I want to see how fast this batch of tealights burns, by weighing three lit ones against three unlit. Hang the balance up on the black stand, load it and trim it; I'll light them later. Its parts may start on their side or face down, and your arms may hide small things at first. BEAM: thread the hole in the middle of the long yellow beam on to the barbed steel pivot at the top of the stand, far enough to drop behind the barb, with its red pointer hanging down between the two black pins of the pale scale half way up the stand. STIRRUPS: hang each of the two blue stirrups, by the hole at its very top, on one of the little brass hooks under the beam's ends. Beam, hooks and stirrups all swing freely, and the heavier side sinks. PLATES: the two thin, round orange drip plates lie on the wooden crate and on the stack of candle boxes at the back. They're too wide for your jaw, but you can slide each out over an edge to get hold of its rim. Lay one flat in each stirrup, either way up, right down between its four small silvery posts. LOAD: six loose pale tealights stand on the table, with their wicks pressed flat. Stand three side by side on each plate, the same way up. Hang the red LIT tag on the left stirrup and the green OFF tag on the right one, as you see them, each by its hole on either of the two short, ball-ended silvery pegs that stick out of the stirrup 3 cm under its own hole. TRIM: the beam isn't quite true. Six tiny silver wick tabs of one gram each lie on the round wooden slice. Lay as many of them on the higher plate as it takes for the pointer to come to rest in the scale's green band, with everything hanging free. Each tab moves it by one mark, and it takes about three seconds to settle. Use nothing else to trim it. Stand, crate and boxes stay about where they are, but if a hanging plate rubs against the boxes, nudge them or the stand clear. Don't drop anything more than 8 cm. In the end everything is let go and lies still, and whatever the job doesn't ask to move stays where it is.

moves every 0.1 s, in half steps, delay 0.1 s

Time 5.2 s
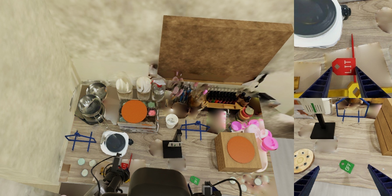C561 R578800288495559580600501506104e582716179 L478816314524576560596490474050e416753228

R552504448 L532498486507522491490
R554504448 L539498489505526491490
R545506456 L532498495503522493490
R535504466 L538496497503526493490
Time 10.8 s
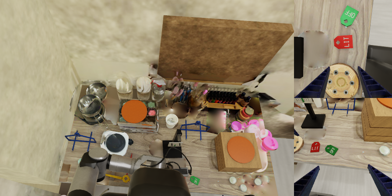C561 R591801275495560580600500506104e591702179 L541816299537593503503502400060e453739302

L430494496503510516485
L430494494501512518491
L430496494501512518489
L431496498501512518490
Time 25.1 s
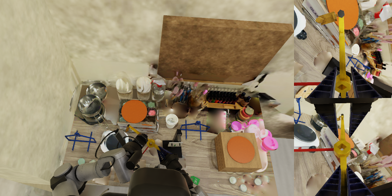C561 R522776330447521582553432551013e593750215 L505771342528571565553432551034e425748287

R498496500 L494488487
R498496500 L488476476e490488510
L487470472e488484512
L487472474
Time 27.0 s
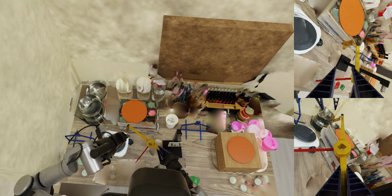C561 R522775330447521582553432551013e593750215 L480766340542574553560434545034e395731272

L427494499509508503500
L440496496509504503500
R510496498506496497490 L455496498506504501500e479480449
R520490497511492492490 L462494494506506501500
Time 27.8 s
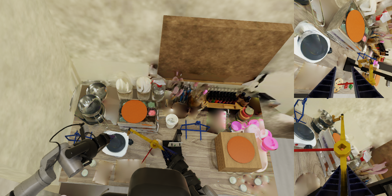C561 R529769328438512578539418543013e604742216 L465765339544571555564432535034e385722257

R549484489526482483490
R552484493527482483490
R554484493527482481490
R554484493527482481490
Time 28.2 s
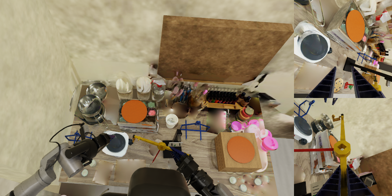C561 R538764326428504570523407529013e611734217 L465765339544571555564432535034e385722257

R554484495525482481490
R556484494525484481490
R558480496527484483490
R554482497524486486490
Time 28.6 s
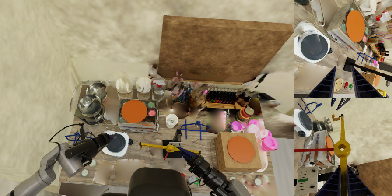C561 R548760323419500559509401512013e615729220 L465765339544571556564432535034e385722257

R543490501516490487490
R532492507510492490490
R528492511509494492490
R527492514509496494490
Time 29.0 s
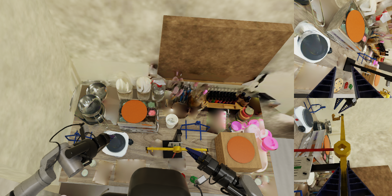C561 R554757324415500553502400503013e617728224 L465765339544571556564432535034e385723257

R518496509507498495490
R510500512
R506502513
R507502515
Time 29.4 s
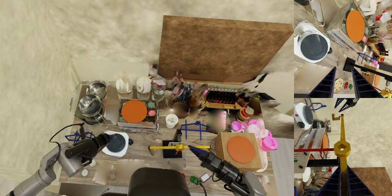C561 R556756326415500552500400499013e618728226 L465765339544571556564432535034e385723257

R504504513
R504502513
R504502513
R504502510
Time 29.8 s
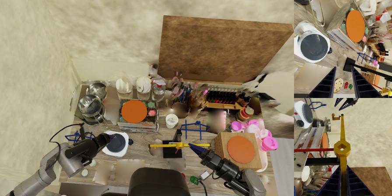C561 R556756328415500552499400499013e618728228 L465765339544571556564432535034e385723257

R503504506
R505504503
R505504503
R505504503
R505504503
R505502503
R505502503
R504504501
R504504501
R505502503
R505502503
R504504501
R504504501
R504504510498500500490
R503504516
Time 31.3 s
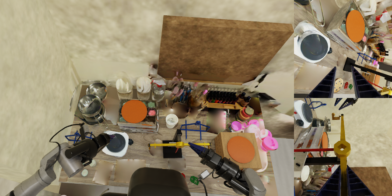C561 R556756329414500552500400500013e618729229 L465765339544571556564432535034e385723257

R501502520
R501502520
R504504522
R506504521
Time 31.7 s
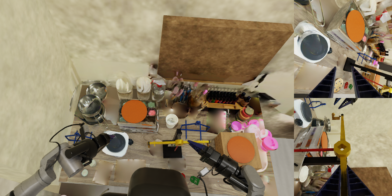C561 R556756332414500551500400499013e618729232 L465765339544571556564432535034e385723257

R506504521
R505502519
R507504515
R507504515
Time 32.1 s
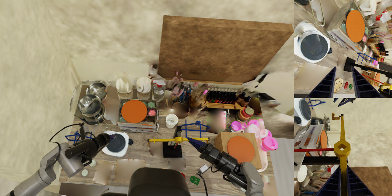C561 R556756335414500551500400499013e618730235 L465765339544571556564432535034e385723257

R505504515
R505504515
R506506511
R505508507
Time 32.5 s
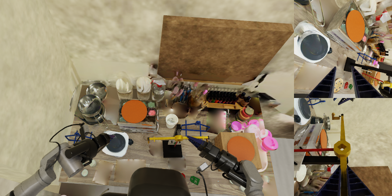C561 R556756337414500551500400499013e618731237 L465765339544571556564432535034e385723257

R505506505
R505504505
R507504505
R507504503
R505504503
R505502503
R505502505
R507504505
R507504505
R505502505
R505502503
R505502503
R505504505
R505502505
R505502505
R506502501
R507502495
R507502493
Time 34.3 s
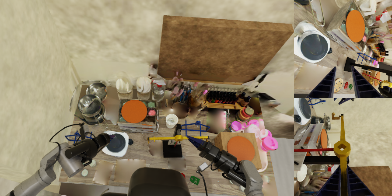C561 R556757337414500551500400500013e618731236 L465765339544571556564432535034e385723257

R507502493
R509500492
R509500492
R507500493
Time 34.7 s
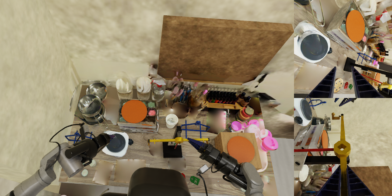C561 R556757334414500551500400500013e618731234 L465765339544571556564432535034e385723257

R507500493
R507500493
R507498495
R507498493
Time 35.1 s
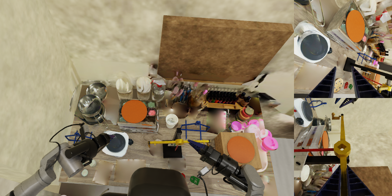C561 R556757332414500551500400500013e618730232 L465765339544571556564432535034e385723257

R507498493
R507498493
R507496493
R503500495
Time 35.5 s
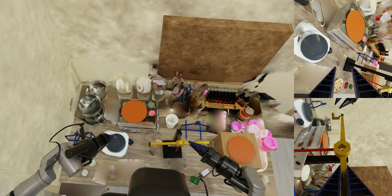C561 R557757330414500552500400500013e618729231 L465765339544571556564432535034e385723257

hold
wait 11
R500498502
R499498506
R498498511
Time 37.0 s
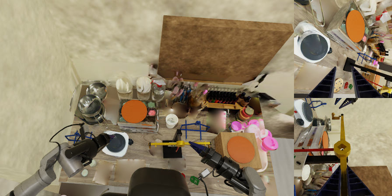C561 R557757331415500552500400500013e618729230 L465765339544571556564432535034e385723257

R498500511
R500502510
R500502512
R500500510
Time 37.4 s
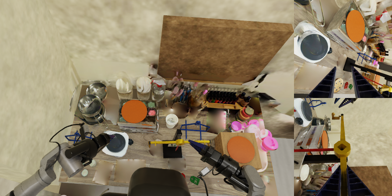C561 R557756333414500552500400500013e618729232 L465765339544571556564432535034e385723257

hold
hold
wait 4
R499502506
R500502512
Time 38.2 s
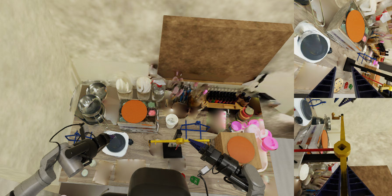C561 R557756334415500552500400500013e618730233 L465765339544571556564432535034e385723257

R499500516
R498502514
R500502510
R499502508
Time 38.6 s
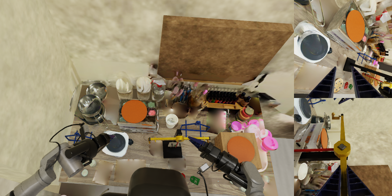C561 R557757337415500552500400500013e618731236 L465765339544571556564432535034e385723257

R500500510
R500502510
R499504506
R500506502
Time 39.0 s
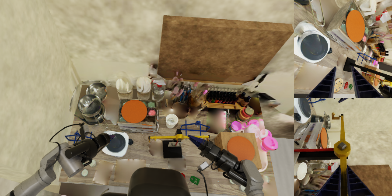C561 R557757338414500552500400500013e618731237 L465765339544571556564432535034e385723257

hold
hold
hold
hold
R500500500500500498523
